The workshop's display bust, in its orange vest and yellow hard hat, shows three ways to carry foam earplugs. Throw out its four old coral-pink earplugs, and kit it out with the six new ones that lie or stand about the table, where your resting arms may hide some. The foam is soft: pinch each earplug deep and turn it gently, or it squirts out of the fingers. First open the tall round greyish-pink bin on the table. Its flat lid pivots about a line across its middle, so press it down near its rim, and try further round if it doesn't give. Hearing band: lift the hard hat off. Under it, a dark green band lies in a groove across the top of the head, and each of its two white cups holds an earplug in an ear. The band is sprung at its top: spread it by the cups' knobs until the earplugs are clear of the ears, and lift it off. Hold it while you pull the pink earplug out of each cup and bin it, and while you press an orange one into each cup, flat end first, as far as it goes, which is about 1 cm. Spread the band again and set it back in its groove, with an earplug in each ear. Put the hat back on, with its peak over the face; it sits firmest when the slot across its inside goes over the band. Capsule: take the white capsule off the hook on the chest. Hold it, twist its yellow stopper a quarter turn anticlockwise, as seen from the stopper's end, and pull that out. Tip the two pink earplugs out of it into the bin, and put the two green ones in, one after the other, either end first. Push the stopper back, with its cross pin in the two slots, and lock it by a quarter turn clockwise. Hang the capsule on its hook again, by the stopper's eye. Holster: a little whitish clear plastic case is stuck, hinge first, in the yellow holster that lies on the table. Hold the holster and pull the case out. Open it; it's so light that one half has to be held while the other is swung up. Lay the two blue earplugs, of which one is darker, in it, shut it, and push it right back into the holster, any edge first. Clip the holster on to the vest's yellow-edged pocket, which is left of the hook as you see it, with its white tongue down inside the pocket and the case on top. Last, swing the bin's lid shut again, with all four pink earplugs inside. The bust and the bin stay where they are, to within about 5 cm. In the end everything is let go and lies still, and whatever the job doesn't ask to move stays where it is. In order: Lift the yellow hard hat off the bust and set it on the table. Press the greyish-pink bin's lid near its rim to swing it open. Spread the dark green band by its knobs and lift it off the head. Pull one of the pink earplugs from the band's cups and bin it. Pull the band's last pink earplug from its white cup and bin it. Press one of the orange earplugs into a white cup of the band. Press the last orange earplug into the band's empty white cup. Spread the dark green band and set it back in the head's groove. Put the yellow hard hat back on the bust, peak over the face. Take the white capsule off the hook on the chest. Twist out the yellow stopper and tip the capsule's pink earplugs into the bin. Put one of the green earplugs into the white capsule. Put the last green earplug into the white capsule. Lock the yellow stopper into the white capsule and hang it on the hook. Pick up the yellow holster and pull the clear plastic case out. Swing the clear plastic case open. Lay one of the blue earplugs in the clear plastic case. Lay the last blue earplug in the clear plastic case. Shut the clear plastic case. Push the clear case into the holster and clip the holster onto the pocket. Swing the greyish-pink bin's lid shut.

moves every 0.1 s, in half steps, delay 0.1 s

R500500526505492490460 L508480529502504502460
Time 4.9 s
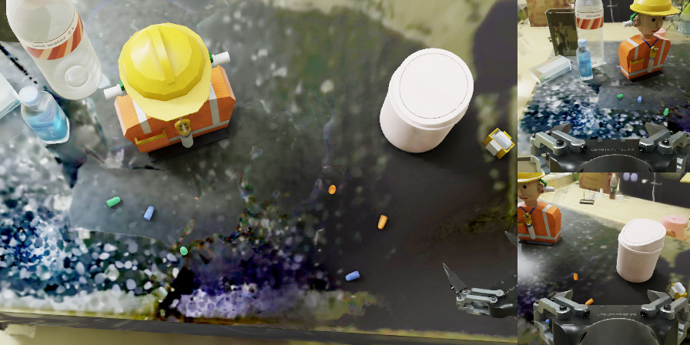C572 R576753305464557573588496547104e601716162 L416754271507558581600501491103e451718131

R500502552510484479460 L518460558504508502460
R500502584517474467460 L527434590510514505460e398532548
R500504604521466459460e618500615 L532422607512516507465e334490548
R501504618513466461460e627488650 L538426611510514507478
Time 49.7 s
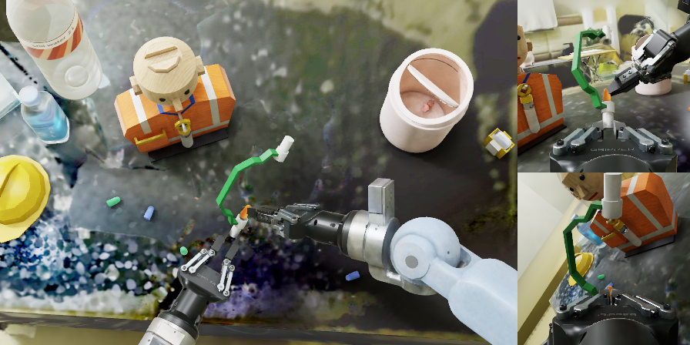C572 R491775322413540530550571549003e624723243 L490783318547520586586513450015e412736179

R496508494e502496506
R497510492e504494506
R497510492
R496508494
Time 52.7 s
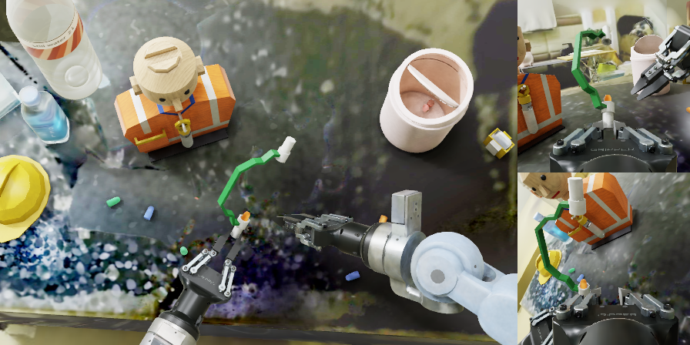C572 R509779321430561537571564530026e633714240 L491782318547520586586513450015e413736179

R602530506477540454500
R602526510477540454500
R599526514475540454500
R597526515477538454500
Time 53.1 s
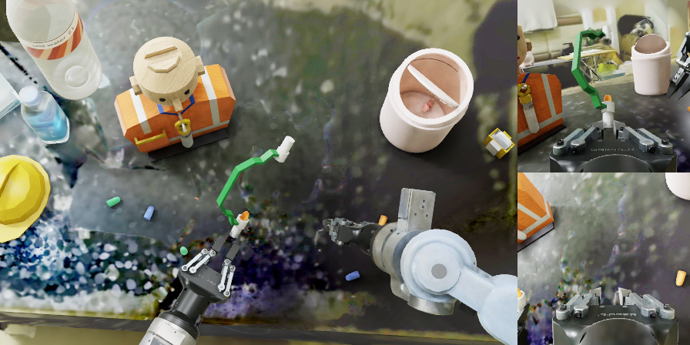C572 R531787320469587538593536495026e630716243 L491783318547520586586513450015e413736179

R599530514477538454500e446540548
R583526512481534462500
R567522513484528471500
R539514509491514485500e511448565
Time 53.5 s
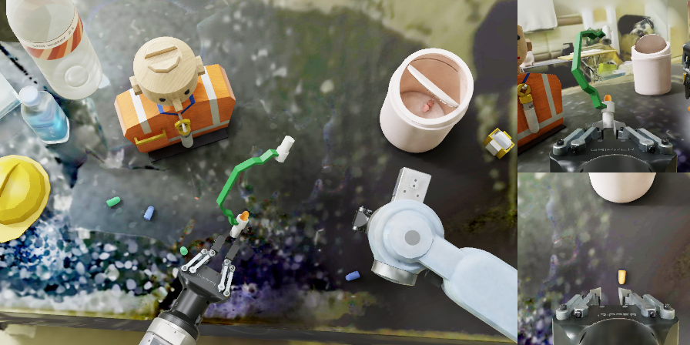C572 R547793321503597526595505468026e621723251 L491783318547520586586513450015e413736179

R531500518501504492500
R512502505
R510500505
R510500505
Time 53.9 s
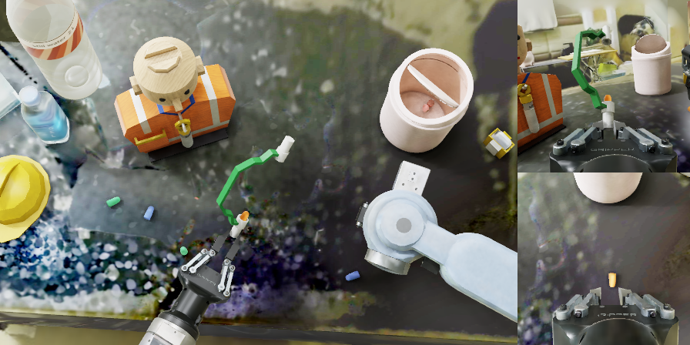C572 R551793322508597524594500465026e623717258 L491783318547520586586513450015e413736179

R510500505
R510500505
R510500505
R508500505
R506500502
R504500502
hold
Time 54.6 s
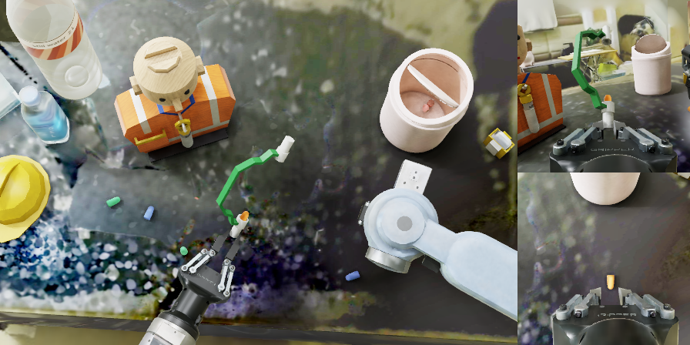C572 R552793322509597524593500464026e623717259 L491783318547520586586513450015e413736179

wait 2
R504516504
R508530507500498500500
R506530502
R504526500500498498495e505482514
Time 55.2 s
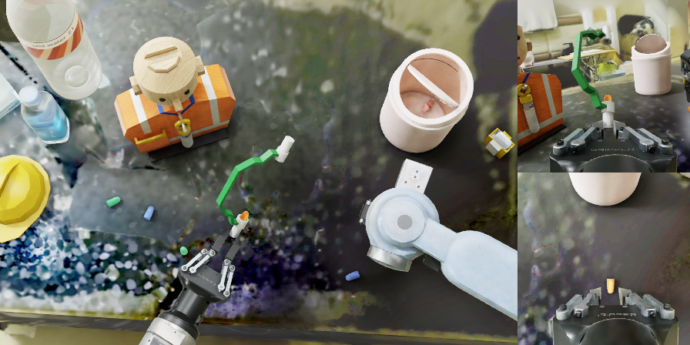C572 R553797324509597524593500465026e623717259 L491783318547520586586513450015e413736179

R502524500500498500495e507478519
R508518503
R504512502
R500512500
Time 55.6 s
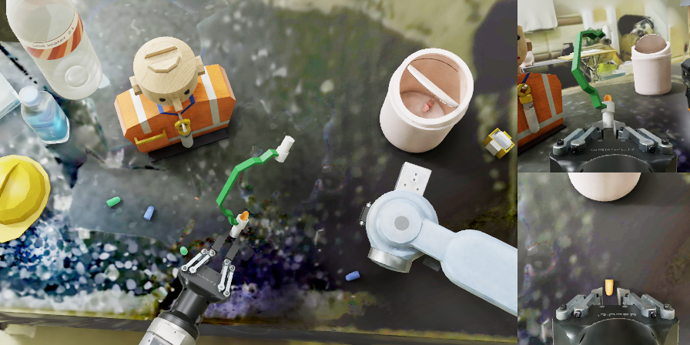C572 R553801324509597524594500465021e624714260 L491783318547520586586513450015e413736179

R498512500e501486514
R498514498e503482518
R504512502
R502510500
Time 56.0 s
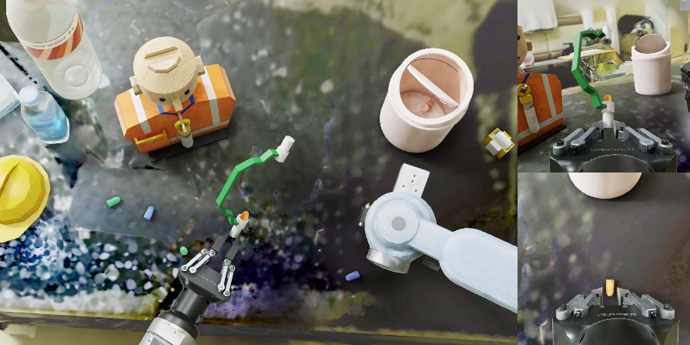C572 R553803324509597524594500465021e624713262 L491783318547520586586513450015e413736179

R500506498500500498489
R498506498500500498490
R498504498500500500487e501488512
R500502500500500500493e505486510
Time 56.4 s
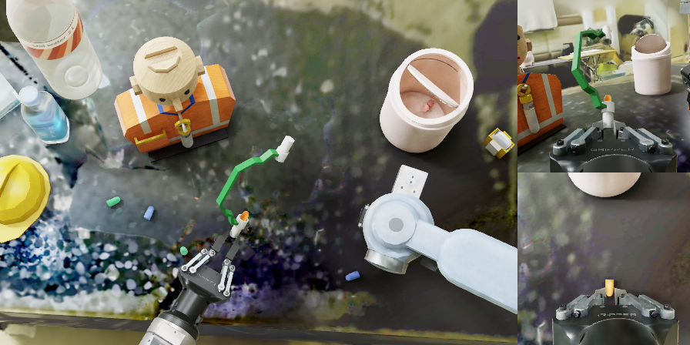C572 R553804324509597524594500465010e623713263 L491783318547520586586513450015e413736179

hold
hold
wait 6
R498472500502498502500
R496446500
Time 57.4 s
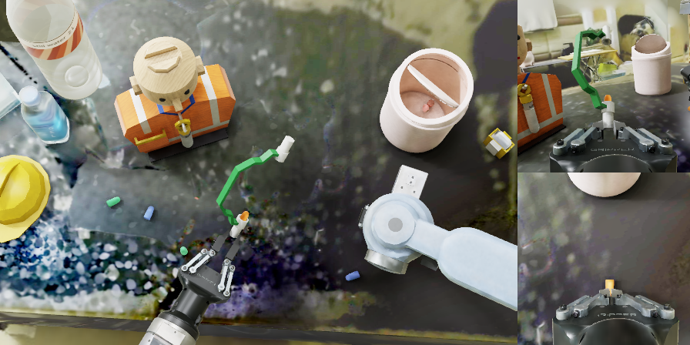C572 R553803324509597524594500465003e625710263 L491783318547520586586513450015e413736179

R477434506517494511500
R457438509530490522500
R452452496532490527500
R448458498534488529500
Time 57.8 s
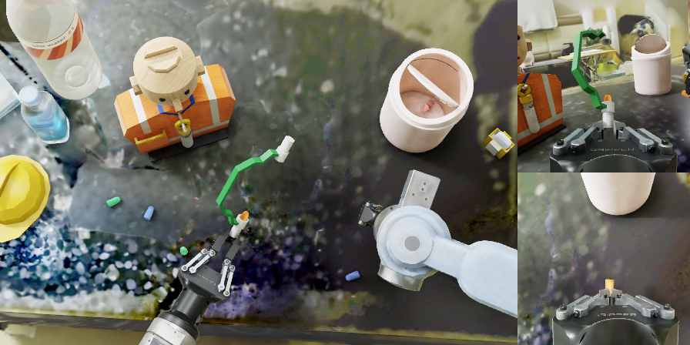C572 R546790327495591542594518471003e631705259 L491783318547520586586513450015e413736179

R448462494534488527500
R450464492532488527500
R448466492532488527500
R454468497534490527500
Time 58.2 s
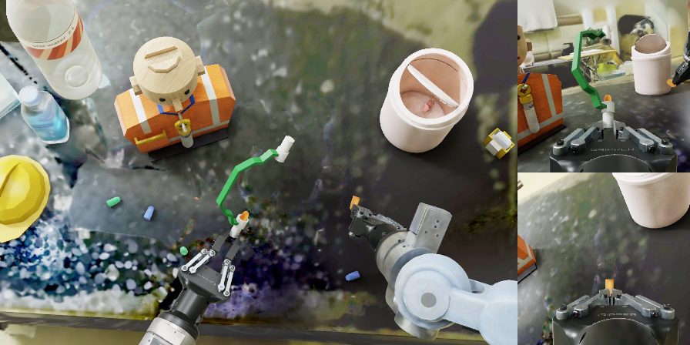C572 R536783328476576561590541486003e637701252 L491783318547520586586513450015e413736179

R452470492532488527500
R456470495532488527500
R458470501532490527500
R460474499532492525500
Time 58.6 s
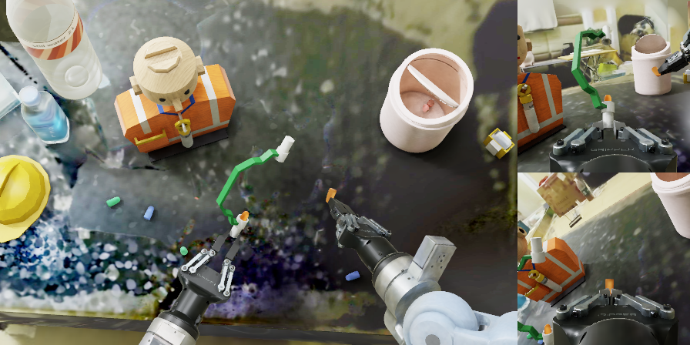C572 R524772329454546576578562509003e638703245 L491783318547520586586513450015e413736179

R456472501534490525500e484548467
R458474501532490525500e479558462
R463474505532492527500
R462472505534492527500
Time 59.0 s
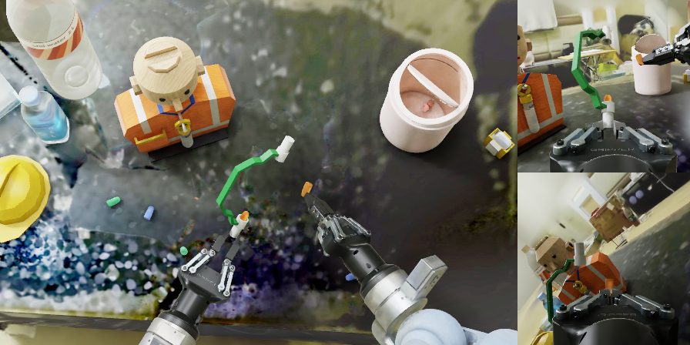C572 R513764329441515579562571533003e633713240 L491783318547520586586513450015e413736179

R461478513531494520500
R460482519525494518500e449574462
R465486533515496511500e451566460
R479502543
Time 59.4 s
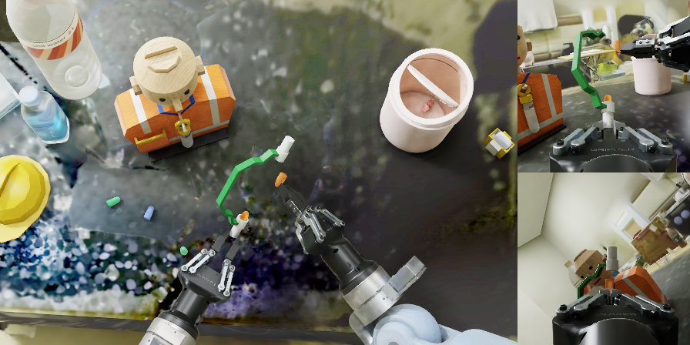C572 R504758331436493577550572548003e626724237 L491783318547520586586513450015e413736179

R488498527
R495496510e492510493
Re497506490
hold
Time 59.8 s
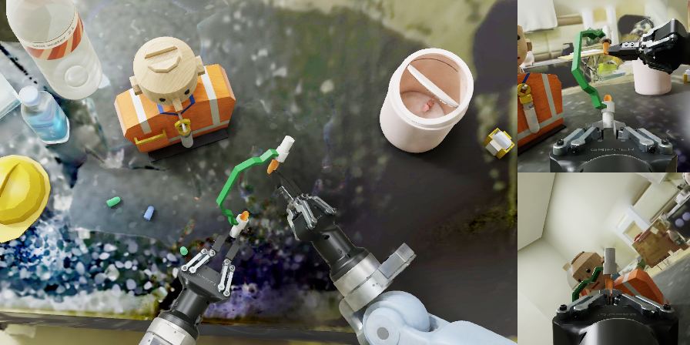C572 R502758336437492577550572549003e622729235 L491783318547520586586513450015e413736179

hold
hold
R502498502500498496500
R504494504500494494500
R507486511
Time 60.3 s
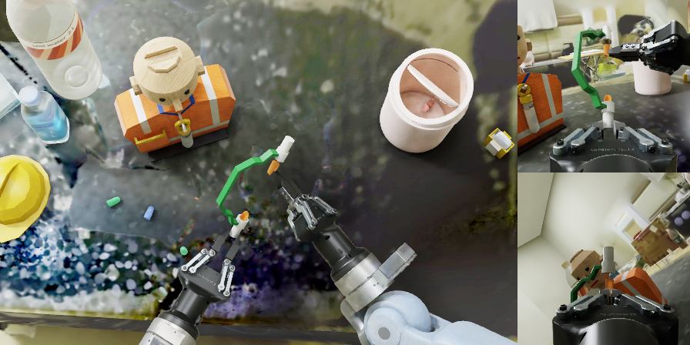C572 R502759336435494576551570549003e622728234 L491783318547520586586513450015e413736179

R509480513e501502484
R507480511e498506480
R509482511
R505488508
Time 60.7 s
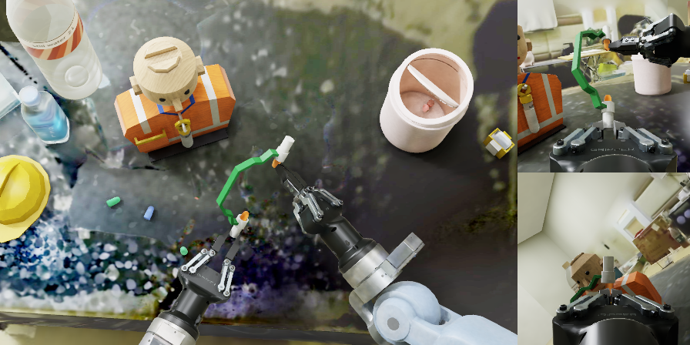C572 R504756338435494575551570550003e623728233 L491783318547520586586513450015e413736179

R502494504
R498498500500500500517
R498498498500500500517
R498498498500500500512
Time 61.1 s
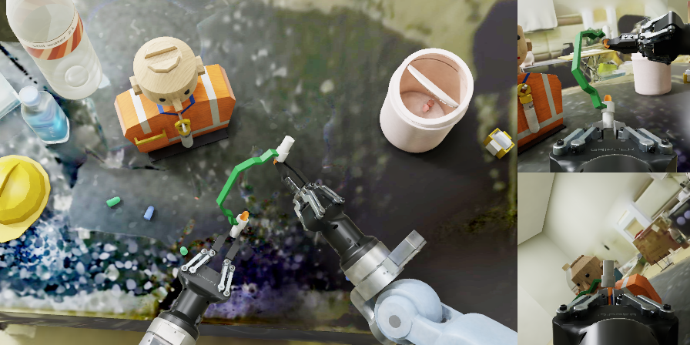C572 R504756339435494576551570550017e623728233 L491783318547520586586513450015e413736179

Re495506490
Re495506490
hold
R498496500
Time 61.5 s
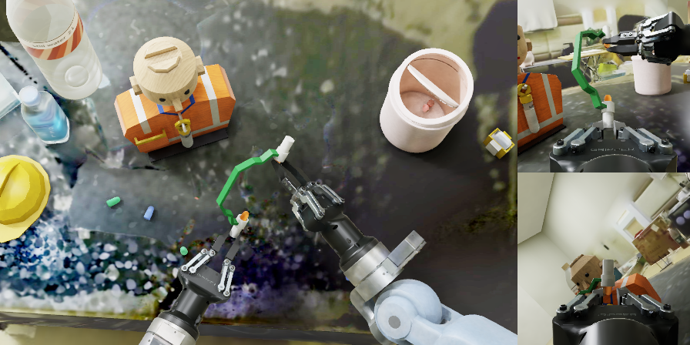C572 R504756339435494576551570550019e623728232 L491783318547520586586513450015e413736179

R498496500
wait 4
R507502488
R516504477
R520508471
R520508473e509496467
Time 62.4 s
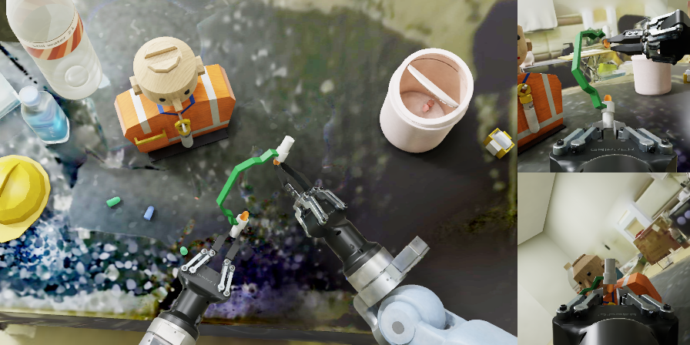C572 R506756335435494575551570550019e624727230 L491783318547520586586513450015e411735180

R513504485e500504470 L477476518501504514490
R504504494 L455454537502510526490
L431416561505514537490
L425406566505516544490
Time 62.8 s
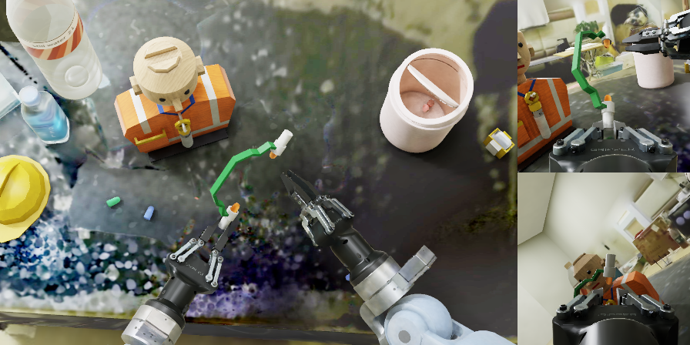C572 R508756333435494576551570550019e625727226 L484779322548527584581524446015e406732183

L420394572506516547490
Re493508485 L422398570504516546490e445450560
R495494510509494489515e500500500 L420398570504516546490e453452565
R492486519518488475515 L418398572507516545490
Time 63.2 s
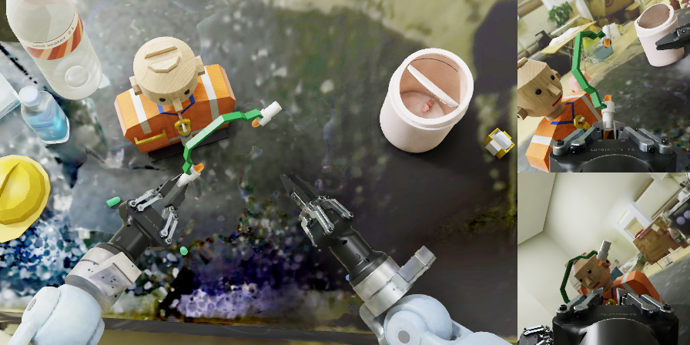C572 R506756332433494574552567553024e625726227 L466760337545545577558551436015e392720197

R493474536529482462511 L416400572506516547490
R489470539536478455500 L414408572504514546490
R489468543538476453500 L427418563503512540490
R487470541538474451500 L436430553503510534490
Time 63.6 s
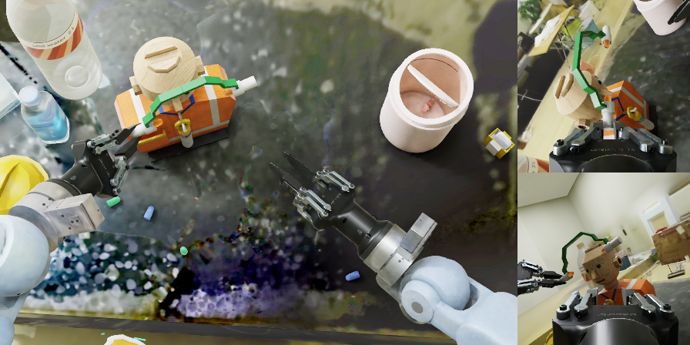C572 R504752338422500563558539572034e628722235 L451744348538556574533566433014e386710209

R487466543540476451500e506472555 L466460529503504518490
R487464545540476453500e500478552 L487484511
R487464545538476453500 L500504498
R488464547540476451500
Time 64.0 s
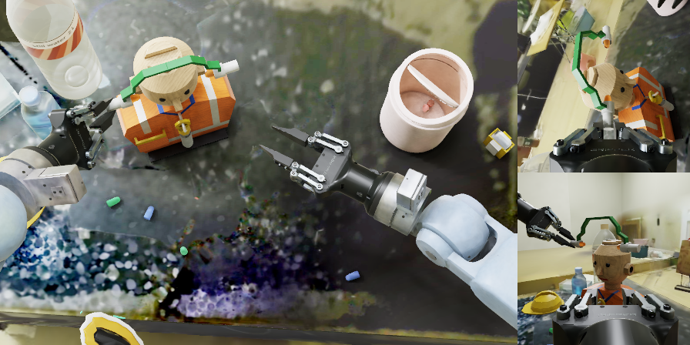C572 R500745346413517547546490588034e629715249 L445737354534559574524570433014e384705215

R487464545540474451500
R487464545538476453500
R488462547538476453500
R485464543538474453500
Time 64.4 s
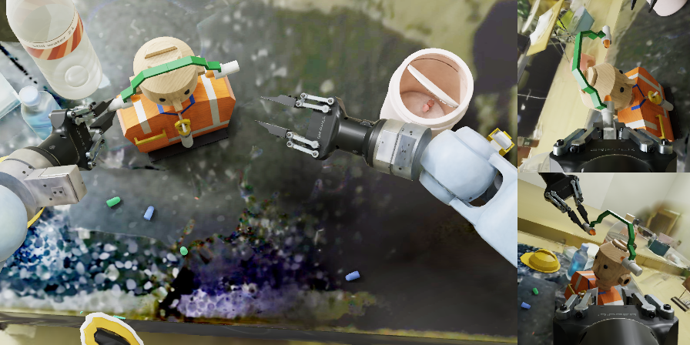C572 R497739354415537537517453586034e626708263 L445737354534559573524570433014e384705215

R485462545538476453500e465476570
R485464543538476453500e461474567
R485466537531480464500
R490472531524484472500
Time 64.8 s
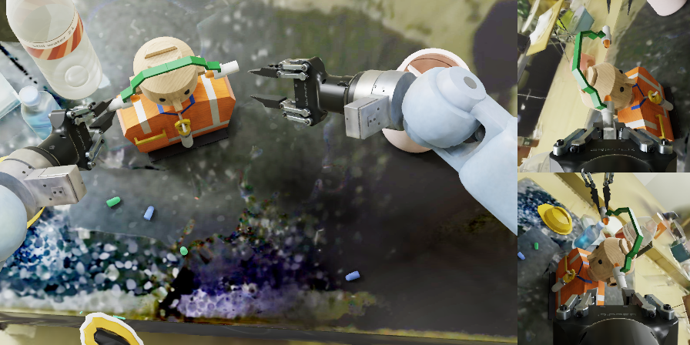C572 R494733362424555535483431571034e620703276 L445737354534559573524570433014e384705215

R495490516513492483500
R498494506
R502504500
hold
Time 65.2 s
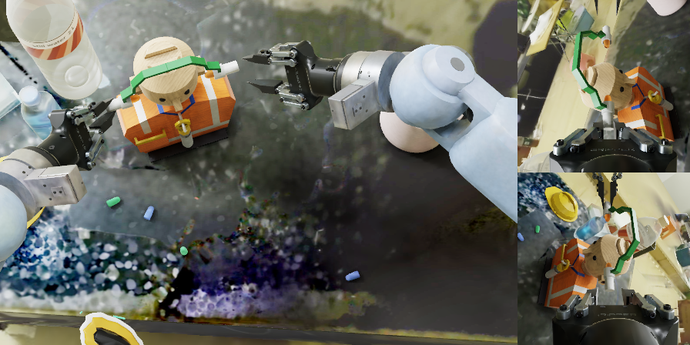C572 R493731364427558535476429566034e617700280 L445737354534559573524570433014e384705215

hold
R489510507
R479516512
R477518512
R491510511
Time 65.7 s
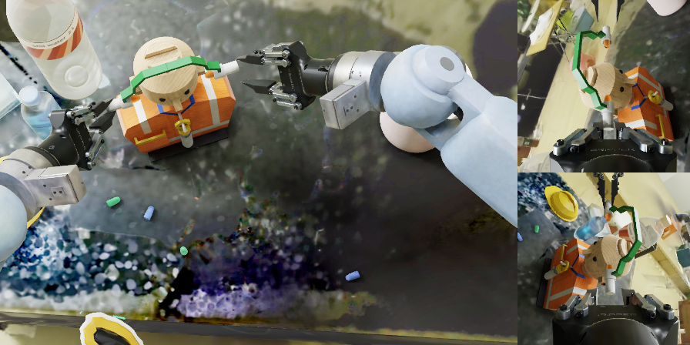C572 R490734365427558535475429566034e615701281 L445737354534559573524570433015e384705215

R493508510
R489508509
R487510507
R491508507
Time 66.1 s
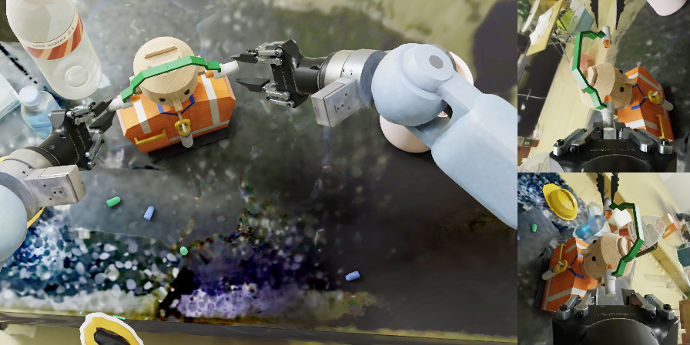C572 R488736367427558535475429566034e613702283 L445737354534559573524570433015e384705215

R491506507
R492506505
R492506505
R494506506
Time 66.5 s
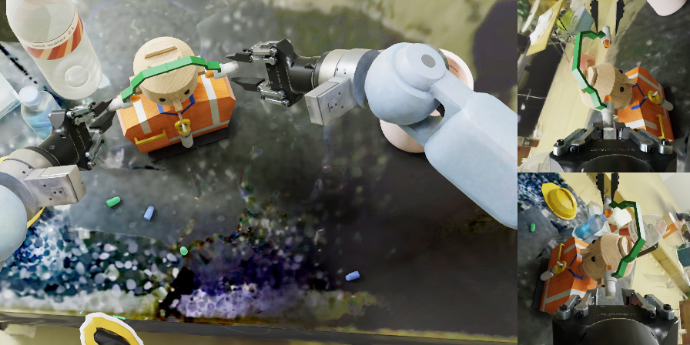C572 R486737367427558536475429566034e611703284 L445737354534559573524570433015e384705215

R496504504500500502465
R500500504500500502465
R500502500498500500477
R500500500500500500486
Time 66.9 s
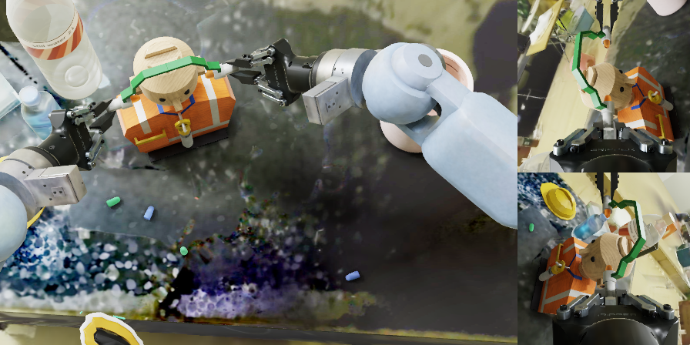C572 R486737368427558535476429566015e610703284 L445737354534559573524570433015e384705216

R500500502500500500486
R500500502500500500486
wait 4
R499496516503500492490 L491496513497500508490
R498494530505500484490 L482494525495500516490
R499490538507500483490 L479490533495500518490
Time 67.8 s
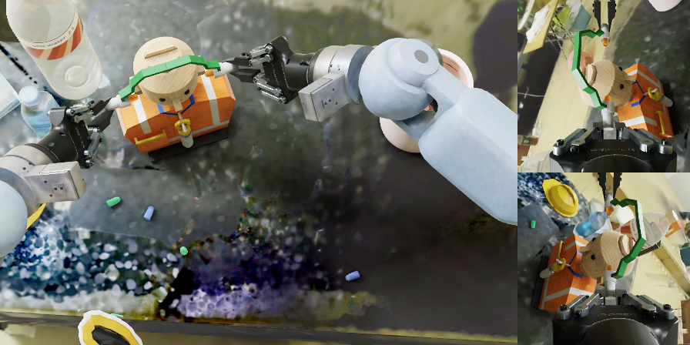C572 R485737371430562536471429565015e608701287 L443736356530562572520570431015e384704219

R499494536507500483490 L482492531493500517490
R499498536505502482490 L482496531493500517490
R499500538505502482490 L479500533493500517490
R498522528505500488490 L484524525495500512490
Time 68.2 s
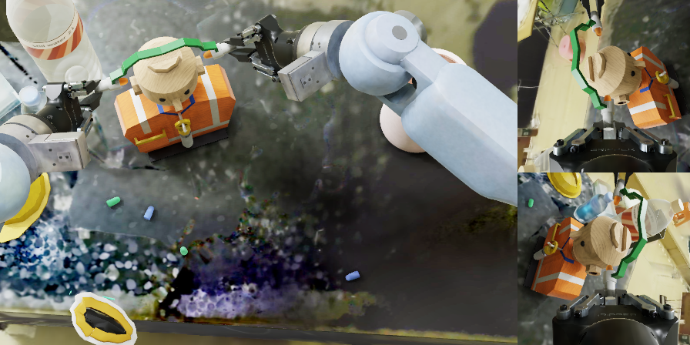C572 R485736377437568539463430562015e603698292 L440735361523568569511569428014e386702227

R498542520 L491544517
R502550506 L496552506
R504540502 L498544500
R504532502 L498534500
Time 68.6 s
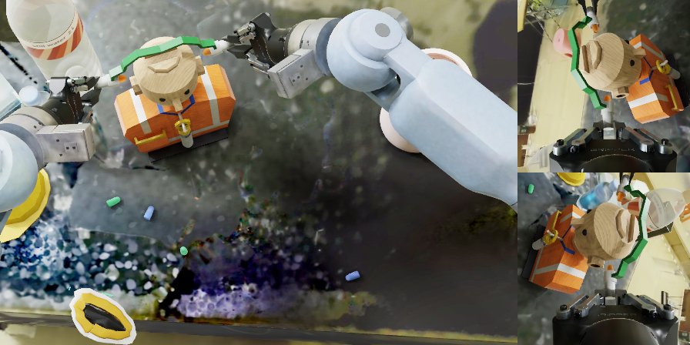C572 R484743381440569540461430560015e600699293 L438742364521570569509569428014e387704230

R504532500 L496534498e510522495
R500528498498500504490e497524490 L500530498500500496490e509524489
R498520498495500510490e499528486 L504524500503500488490
R496516498493502514490 L506520502503500486490
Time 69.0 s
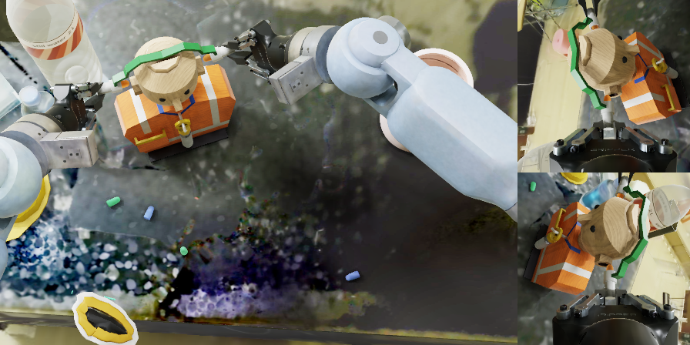C572 R484747381438568540463430561015e599702292 L439746365523568570511569429014e388707228

R494518496493502514490 L504520500503500486490
R498512498497500508490 L502514498503498492490
R500512498497500508490 L502514498501498492490
R498508500495500510490 L504510500503500490490
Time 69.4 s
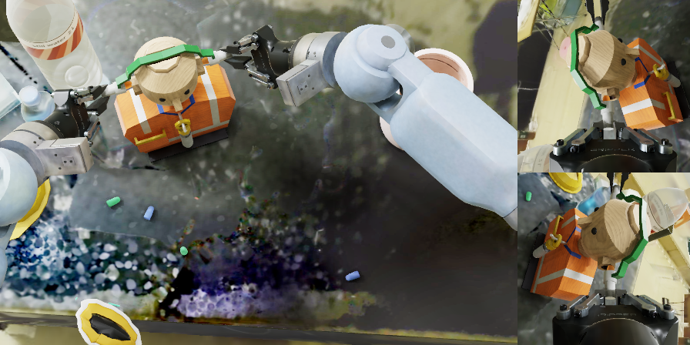C572 R483750380433564538469429563015e600705290 L440749365528564571516570431014e389709225

R500512498495500508490 L502514500503500490490
R500512500497502508490 L502514500503500490490
R498514500495502510490 L502516500503500490490
R500514498495500510490 L502516500501500492490
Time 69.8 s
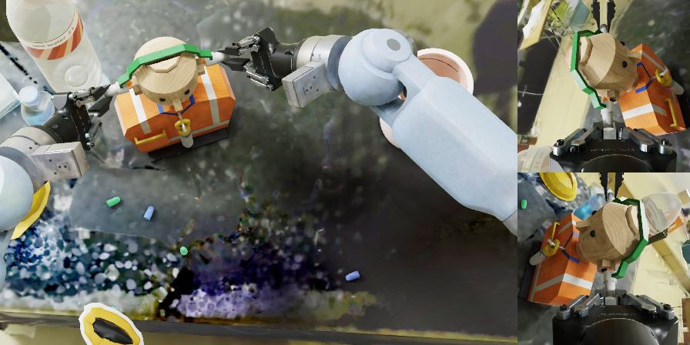C572 R481751380428559536474429565015e600708288 L441750365533559573522571433014e389711223

R502510498 L500512500
L500504500
R500500500500500500518 L500502500500498498518
R500500500500500500518 L500502500500498498518
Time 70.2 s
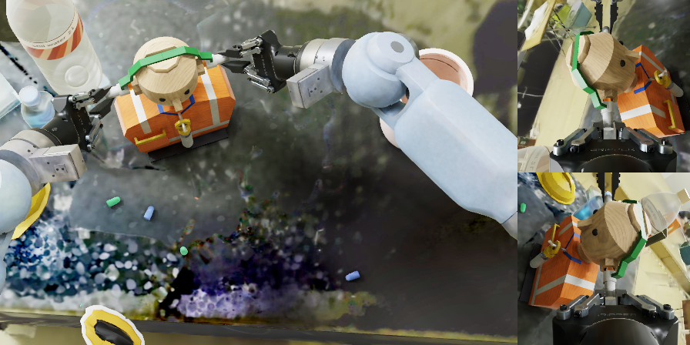C572 R481752380427558535475429566015e600709288 L441751365534559573523570433015e390712223

R500500500500500500515 L502504500500500500515
L502502498500500500505
hold
L504504498
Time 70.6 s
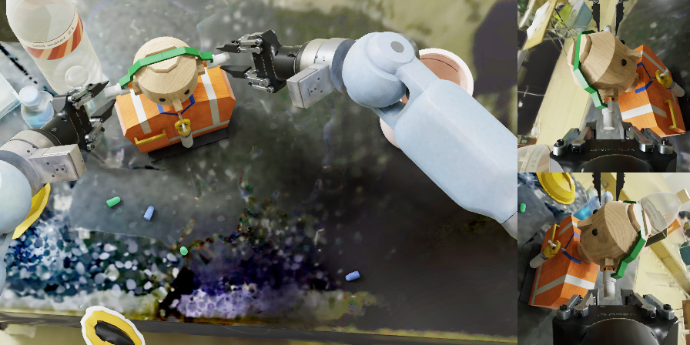C572 R481752380427558535475429566031e600709287 L441751365534559574524570433031e390712222

L502504498
L502504498
L502504498
L500504500
L502504500
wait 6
R513490493 L493492485
R527480488 L488482473
R531474484 L484472467
R527474482 L488472467
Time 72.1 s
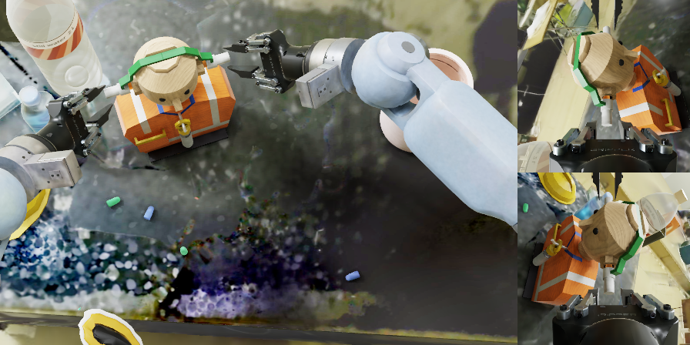C572 R485750378427558536476429566031e603708286 L439749362533559574524570433031e388711219

R511500463491510509500 L468500469499494486509
R496526446485520519500 L448528470496486474509
R481560408476528528500 L417560462493476463506
R480566392469536536500 L405568457493470455500
